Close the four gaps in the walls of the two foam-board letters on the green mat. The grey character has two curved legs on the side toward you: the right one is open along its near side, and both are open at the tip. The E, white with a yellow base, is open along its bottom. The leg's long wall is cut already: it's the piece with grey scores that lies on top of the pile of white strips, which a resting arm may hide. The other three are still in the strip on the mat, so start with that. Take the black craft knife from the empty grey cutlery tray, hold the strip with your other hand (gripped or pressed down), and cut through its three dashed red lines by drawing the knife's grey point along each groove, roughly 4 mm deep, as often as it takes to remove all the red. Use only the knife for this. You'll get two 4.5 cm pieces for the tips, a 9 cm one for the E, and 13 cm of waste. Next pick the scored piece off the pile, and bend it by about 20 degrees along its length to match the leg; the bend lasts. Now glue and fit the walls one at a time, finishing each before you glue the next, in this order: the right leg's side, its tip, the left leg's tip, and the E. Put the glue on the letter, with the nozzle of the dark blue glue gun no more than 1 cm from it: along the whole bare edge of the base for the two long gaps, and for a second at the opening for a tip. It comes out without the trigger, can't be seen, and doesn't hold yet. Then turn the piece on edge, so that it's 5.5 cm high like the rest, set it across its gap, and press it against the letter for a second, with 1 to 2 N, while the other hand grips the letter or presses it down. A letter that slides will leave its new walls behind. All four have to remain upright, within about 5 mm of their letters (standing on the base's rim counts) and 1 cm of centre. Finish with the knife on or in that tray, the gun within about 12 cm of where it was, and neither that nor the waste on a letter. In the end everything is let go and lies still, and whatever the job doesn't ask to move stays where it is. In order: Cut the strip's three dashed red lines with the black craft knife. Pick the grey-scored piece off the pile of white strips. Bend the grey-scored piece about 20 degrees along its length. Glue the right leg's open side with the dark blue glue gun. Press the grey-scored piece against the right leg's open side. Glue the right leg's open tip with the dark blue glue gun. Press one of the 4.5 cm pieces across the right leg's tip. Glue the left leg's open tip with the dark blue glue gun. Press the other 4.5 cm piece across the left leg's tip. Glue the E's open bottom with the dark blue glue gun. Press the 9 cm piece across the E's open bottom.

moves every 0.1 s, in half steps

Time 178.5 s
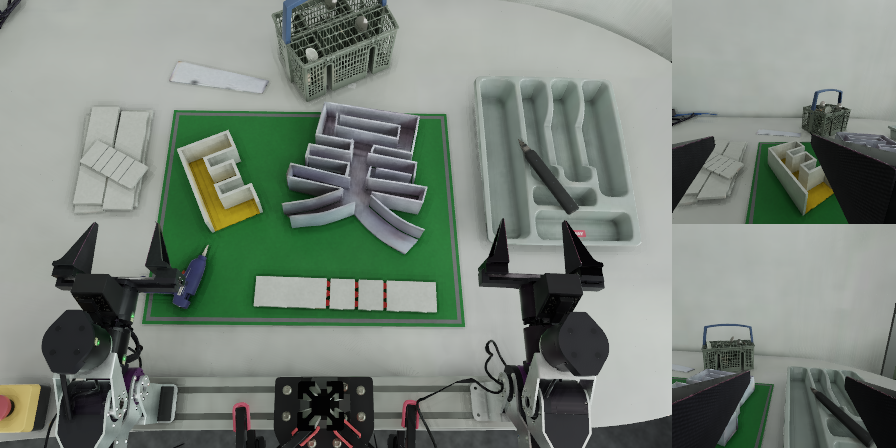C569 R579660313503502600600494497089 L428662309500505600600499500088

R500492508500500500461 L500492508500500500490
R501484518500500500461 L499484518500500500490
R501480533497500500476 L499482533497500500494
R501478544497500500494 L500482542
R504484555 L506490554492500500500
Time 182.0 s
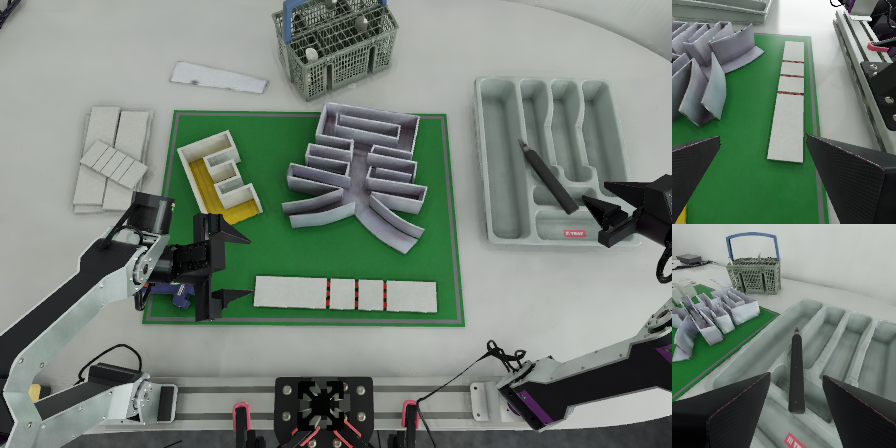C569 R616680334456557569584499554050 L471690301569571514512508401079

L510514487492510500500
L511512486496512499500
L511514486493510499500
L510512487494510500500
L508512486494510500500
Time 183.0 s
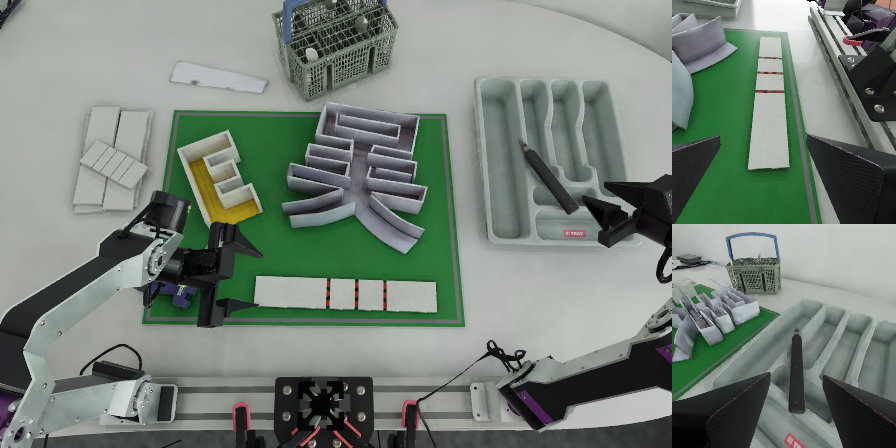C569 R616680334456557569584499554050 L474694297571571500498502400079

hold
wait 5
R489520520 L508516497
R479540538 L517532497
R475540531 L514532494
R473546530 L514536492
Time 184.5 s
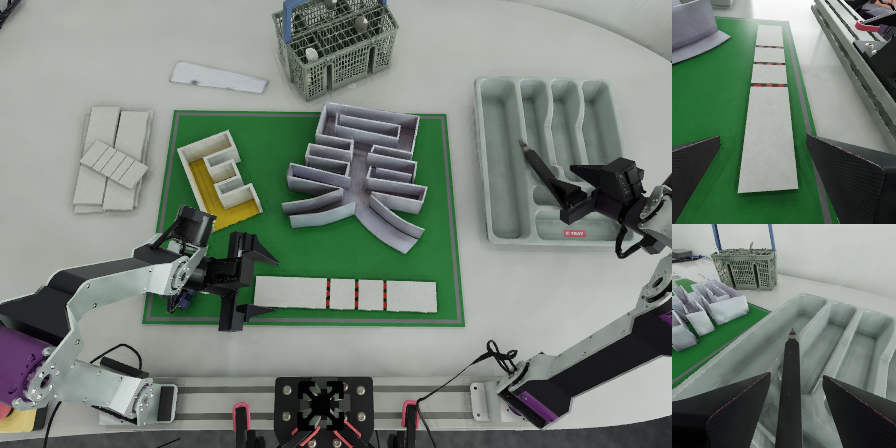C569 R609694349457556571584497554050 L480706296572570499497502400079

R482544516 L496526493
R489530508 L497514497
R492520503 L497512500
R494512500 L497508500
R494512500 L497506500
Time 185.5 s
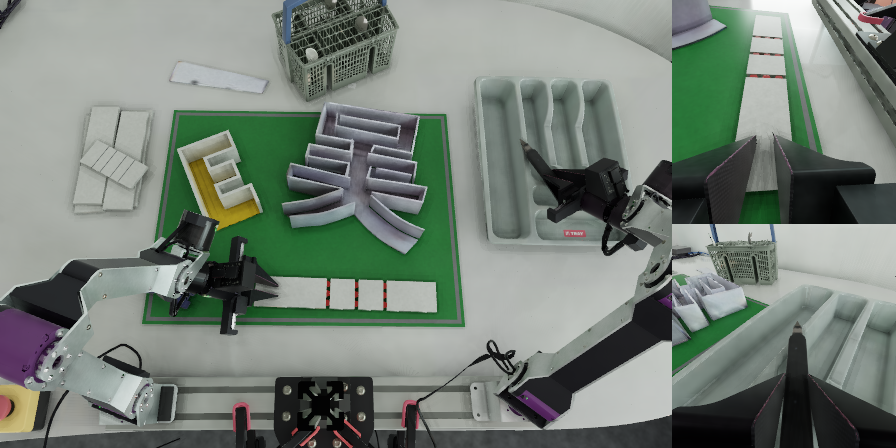C569 R607699351456557570584498554021 L480709296571570499498501400014

R497504497497500500479 L497500503501500501487
R499504499
R499504499
hold
R499490499
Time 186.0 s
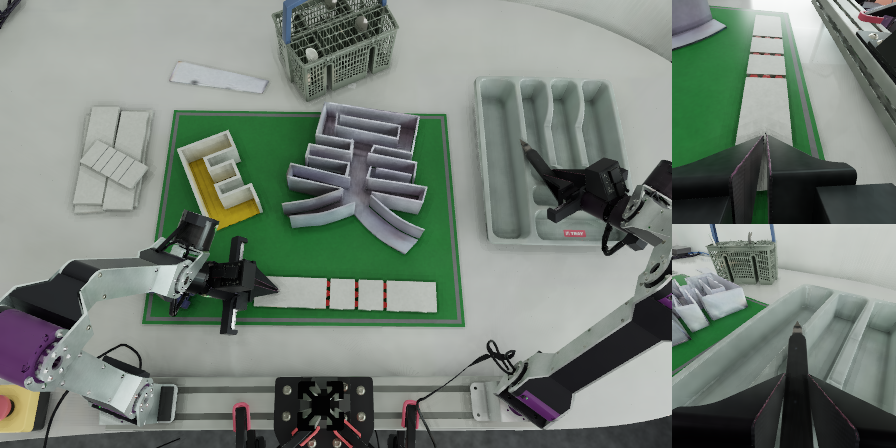C569 R607699351456557569584499554021 L480709296571570499497501400000

R500476497
R504460493
R510452493
R516452499507500496490
R516460499507502496490
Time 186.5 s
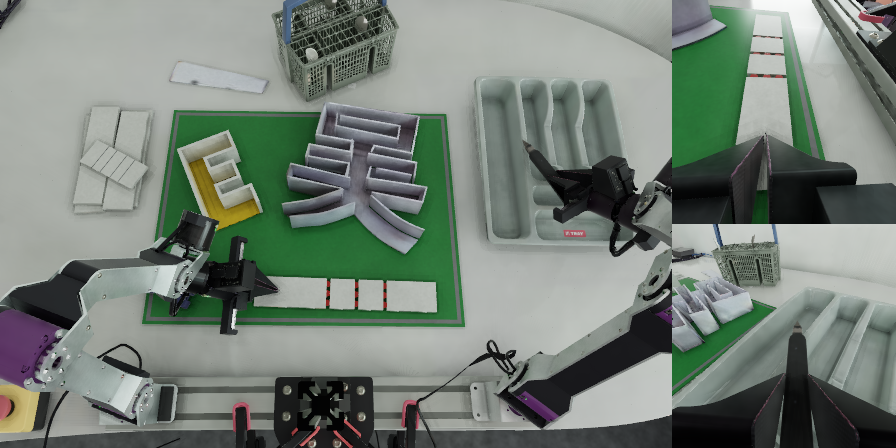C569 R606695348455559567584501554021 L480709296571570499497501400000

R513464499507502499490
R511468497507500499490
R511472497506500497490
R511472500
R511470500506500497490
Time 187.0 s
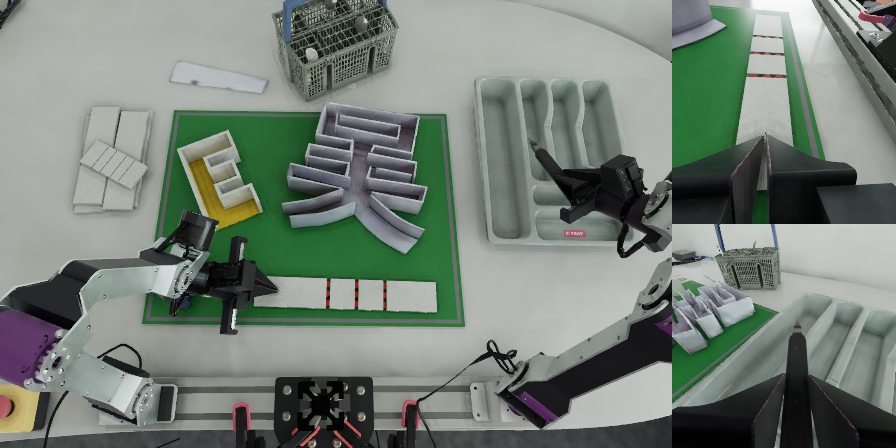C569 R607690347456559568584501554021 L480709296571570499497501400000

R513470499506500497490
R511474500506500497490
R510480504507500499490
R507484504507500499490
R507488504
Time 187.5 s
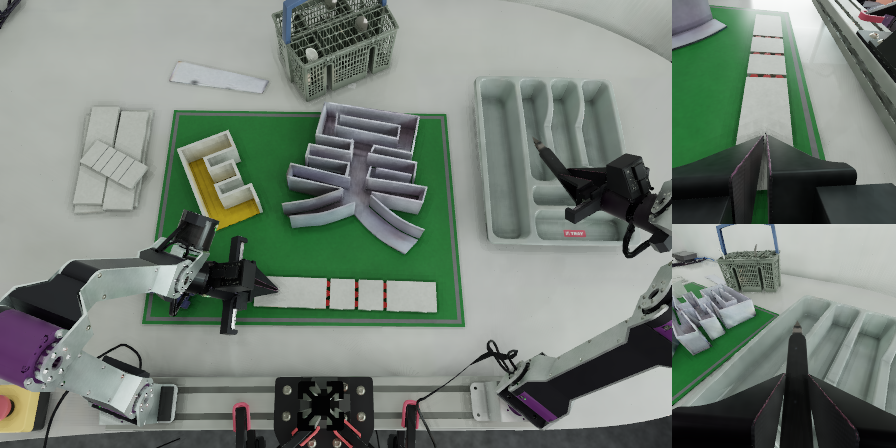C569 R608688346456558568584501554021 L480709296571570499497501400000

R507488504
R507488504
R504490504
R503494503
R501496501
hold
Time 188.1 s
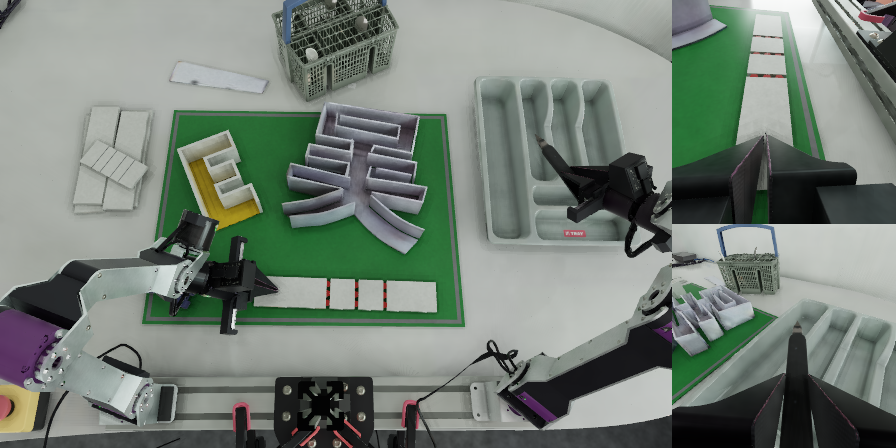C569 R609687346456557569584499554021 L480709296571570499497501400000

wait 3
R476492484487504499490 L500502500
R452484469477508497490 L499502499
R435478463477506497490
R432480460476506496490 L500504500
R435482458473508496490 L499504499
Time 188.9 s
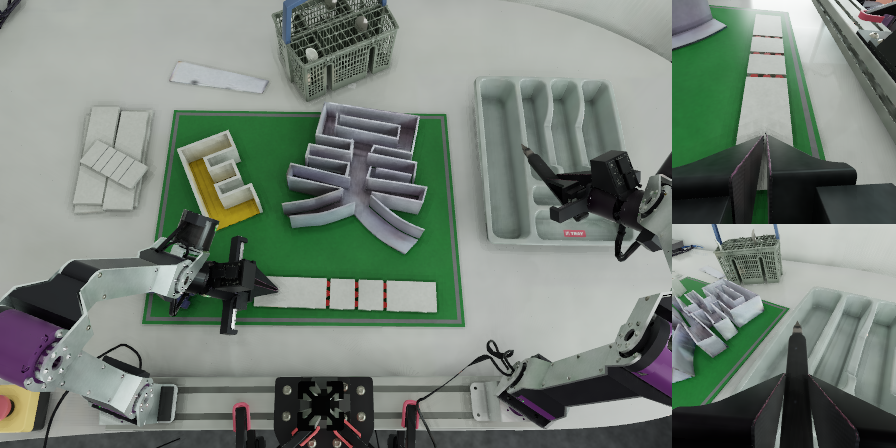C569 R599683339463570561588505548021 L480709296571570499497501400000

R436480459477506497490 L497504497
R436480459477506497490 L497506497
R435482458475508494490 L497506497
R436482462476506496490 L497506497
R436484462476506496490 L496508496
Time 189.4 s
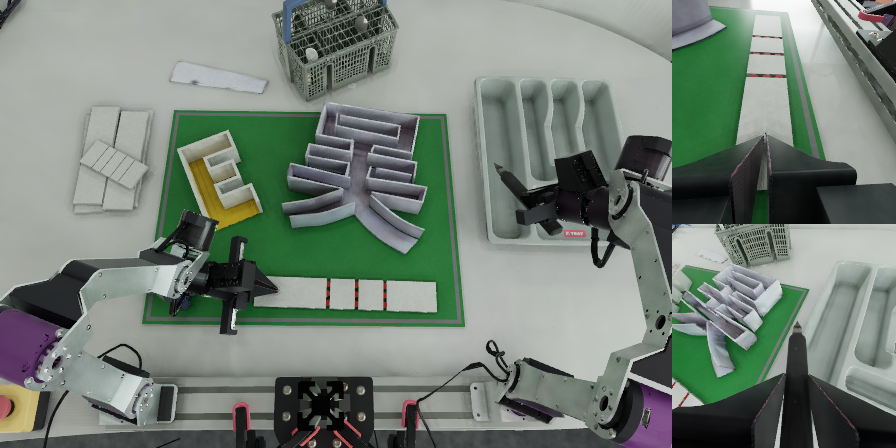C569 R584678329469583546591512539021 L480709296571570499497502400000

R436488459473508496490 L496508496
R443486466479506496490 L496508496
R443490466477506494490 L496508496
R441494460472508494490 L496508496
R448494467479504496490 L496508496
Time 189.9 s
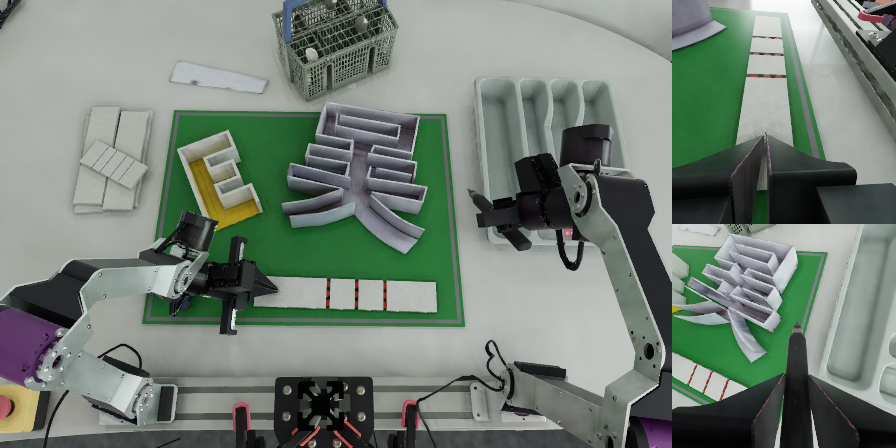C569 R570676320475592529595517528021 L480709296572570499497502400000

R449498469479504496490 L496508496
R442502462472508494490 L496508496
R452504469476504496490 L496508496
R453508470475504494490 L496508496
R446514463467510493490 L496508496
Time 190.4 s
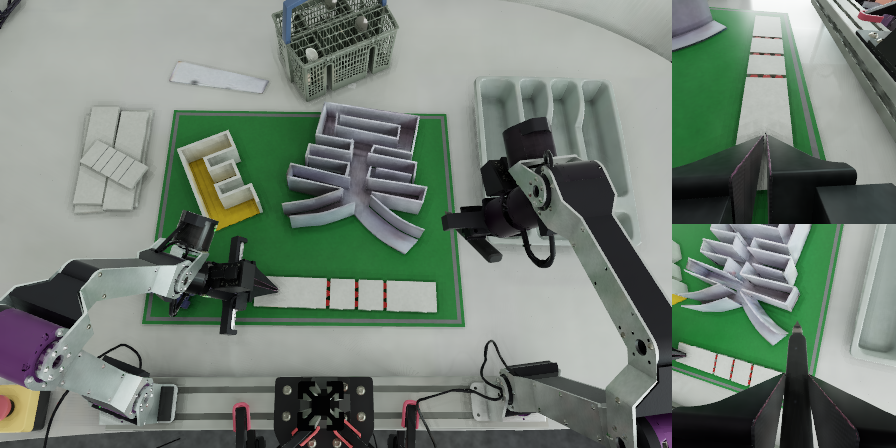C569 R558676311479597511597519516021 L480709296572570499497502400000

R455512472476504496490 L496508496
R458514472477504494490 L496508496
R449516463470510493490 L496508496
R458514469475504494490 L496508496
R458518469475504494490 L496508496
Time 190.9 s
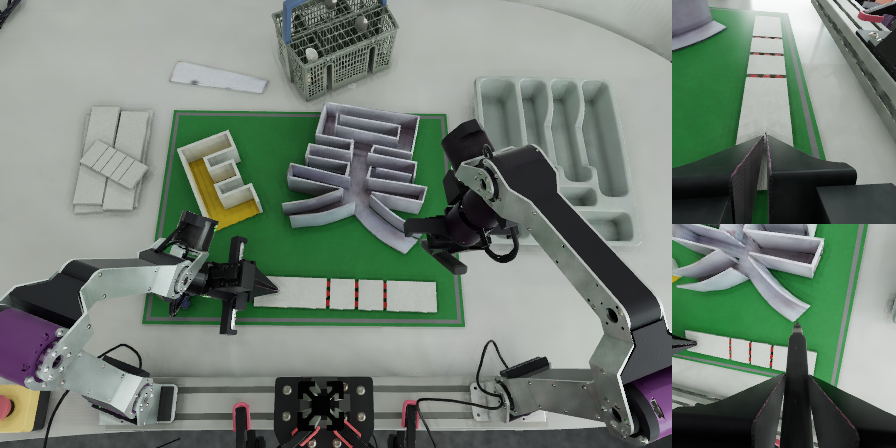C569 R548679305483598493598518508021 L480709296572570499497502400000

R452520466470510493490 L496508496
R460516472475504494490 L496508496
R470520479487500496490 L496508496
R472522480 L496508496
R472522477 L496508496
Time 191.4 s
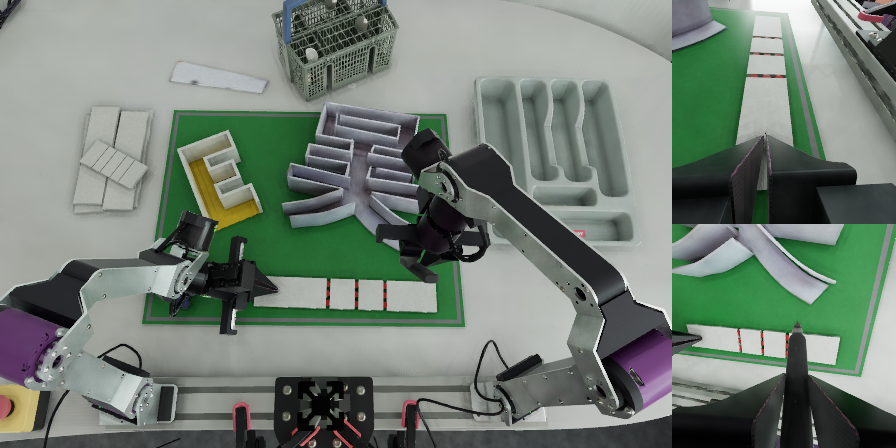C569 R538682299484597481599516501021 L480709296572570499497502400000

R480520477 L496508496
R484516482 L496508496
R487514484 L496508496
R489514486 L496508496
R490514487 L496508496
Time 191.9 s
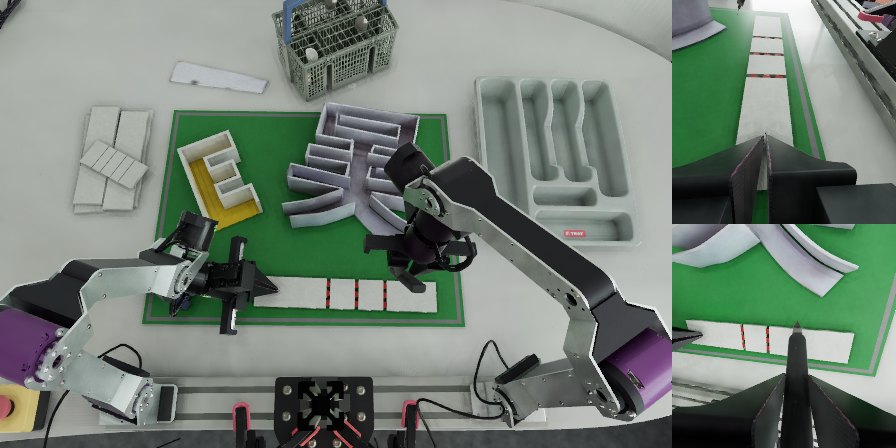C569 R534685296484597481599516501021 L480709296572570499497502400000

R490512487 L496508496
R490512487 L496508496
R494510489 L496508496
R497508492 L496508496
R500506494 L496508496
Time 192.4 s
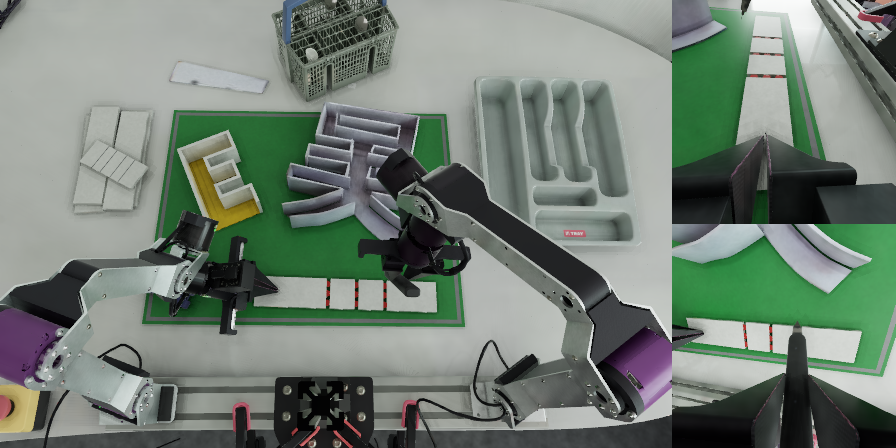C569 R532686295484597481599516501021 L480709296572570499497502400000

R500506494 L496508496
R501506496 L496508496
R501506496 L496508496
R501504496 L496508496
R500502497 L496508496
L496508496
L496508496
L496508496
R501508499 L496508496
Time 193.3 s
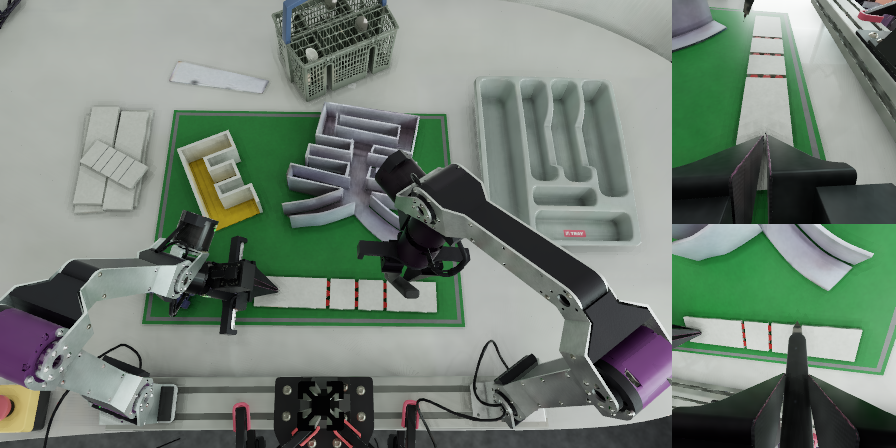C569 R532687295485597480599516501021 L480709296572570499497502400000

R501516496 L496508496
R501520493 L496508496
R501522493 L496508496
R501520493 L496508496
R501520493 L496508496
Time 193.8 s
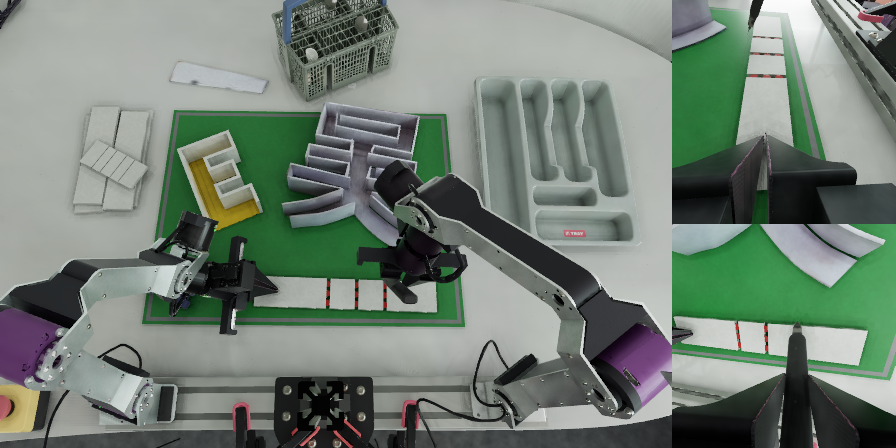C569 R532691293485597480599516501021 L480709296572570499497502400000

R501514484 L496508496
R500508475 L496508496
R500502469 L496508496
R499498467 L496508496
R499498465 L496508496
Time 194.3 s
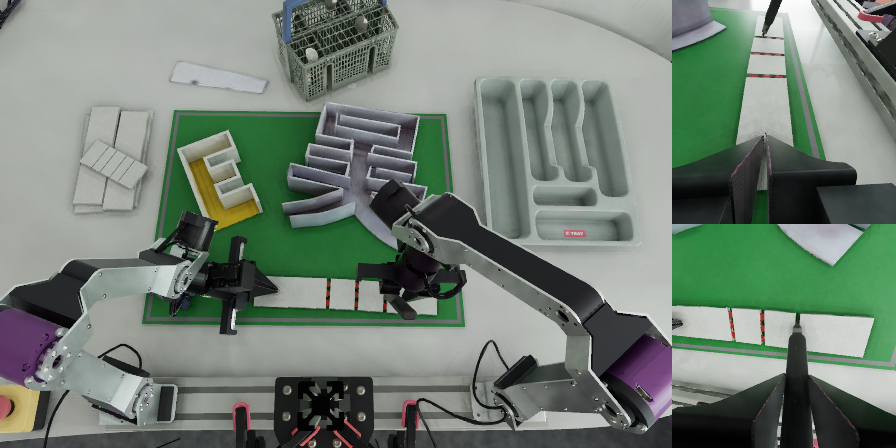C569 R532693288486597479599515500021 L480709296572570499497502400000

R500496466 L496508496
R500498466 L496508496
R500498466 L496508496
R499496467 L496508496
R499496467 L496508496
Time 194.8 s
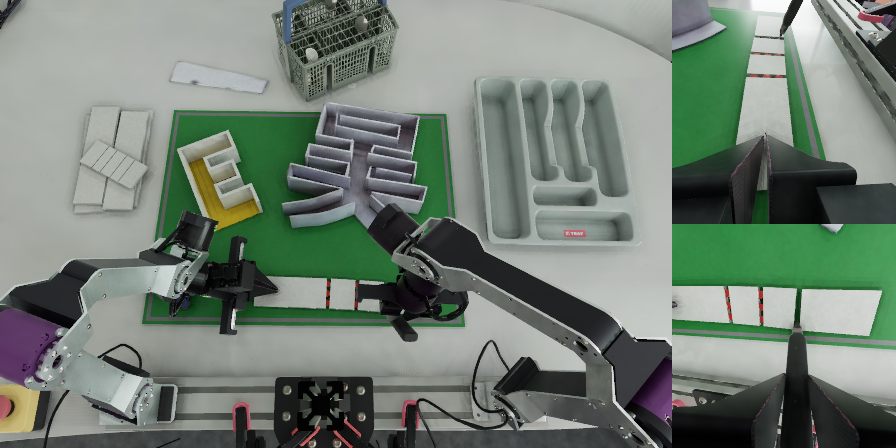C569 R532693279486597479599515500021 L480709296572570499497502400000

R499486479 L496508496
R497476492 L496508496
R480480523 L496508496
R460486548 L496508496
R458496557 L496508496
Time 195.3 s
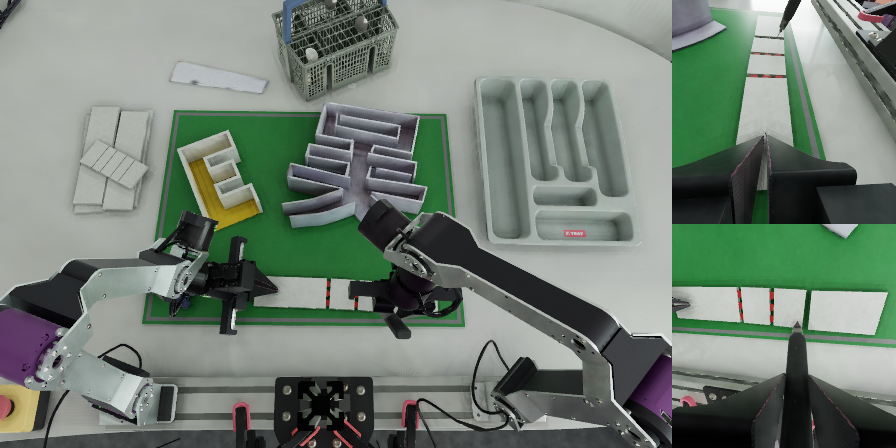C569 R528690282486597479599515501021 L480709296572570499497502400000

R473498538 L496508496
R479498533 L496508496
R479498533 L496508496
R479498533 L496508496
R482498527 L496508496
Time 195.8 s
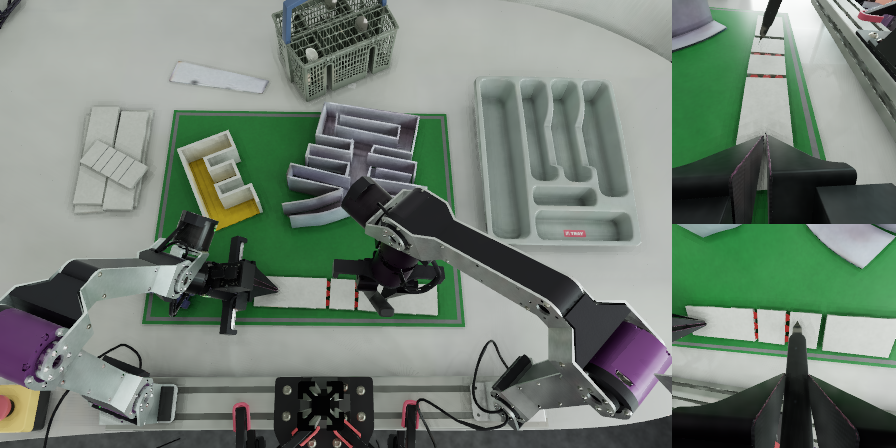C569 R523690289485597480599515501021 L480709296572570499497502400000

R486498523 L496508496
R487498518 L496508496
R489498517 L496508496
R490496516 L496508496
R492496517 L496508496
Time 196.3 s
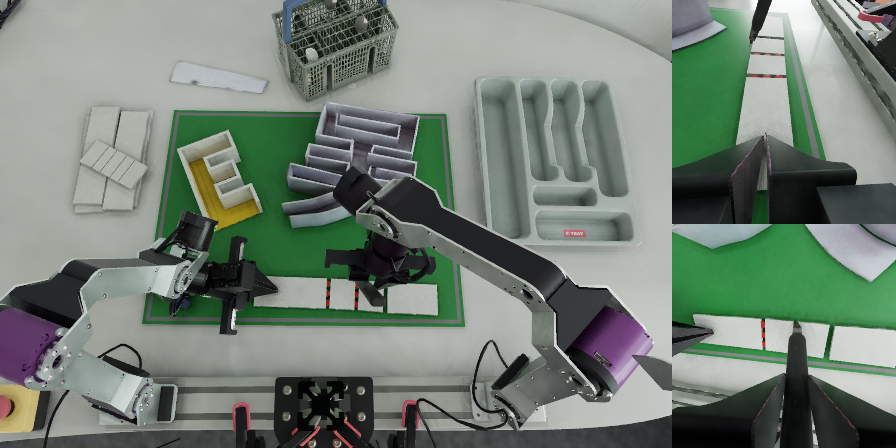C569 R520690293485597480599515501021 L480709296572570499497502400000

R492496517 L496508496
R494498511 L496508496
R497498506 L496508496
R500496503 L496508496
R500496503 L496508496
R500496503 L496508496
